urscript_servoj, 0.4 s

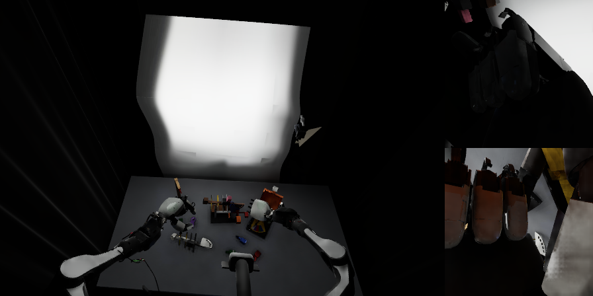R joints -42 -77 99 112 -35 144, 553 -174 27, 14 -3 -99, -48 -88 -4, 19, tips 32 97 73, 33 51 79, 25 75 10, 40 75 -2, 55 74 -17. L joints 47 -35 49 -8 -41 27, 413 167 217, -9 -96 -26, 97 -14 20, 38, tips 34 -105 71, 35 -42 73, 16 -73 11, 30 -72 -4, 44 -72 -18. Camera -44 45 1166, 68 1 -73, 5 -100 3
servoj([-0.7270, -1.3524, 1.7233, 1.9561, -0.6111, 2.5212]) # right
rq_move(205) # right
set_thumb([0.032, 0.097, 0.073]) # right
set_index([0.033, 0.051, 0.079]) # right
set_middle([0.025, 0.075, 0.010]) # right
set_ring([0.040, 0.075, -0.002]) # right
set_little([0.055, 0.074, -0.017]) # right
servoj([0.8123, -0.6055, 0.8499, -0.1418, -0.7183, 0.4717]) # left
rq_move(153) # left
set_thumb([0.034, -0.105, 0.071]) # left
set_index([0.035, -0.042, 0.073]) # left
set_middle([0.016, -0.073, 0.011]) # left
set_ring([0.030, -0.072, -0.004]) # left
set_little([0.044, -0.072, -0.018]) # left

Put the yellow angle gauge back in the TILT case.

servoj([-0.7274, -1.3531, 1.7237, 1.9573, -0.6112, 2.5200]) # right
rq_move(154) # right
rq_move(141) # left
set_thumb([0.034, -0.105, 0.070]) # left
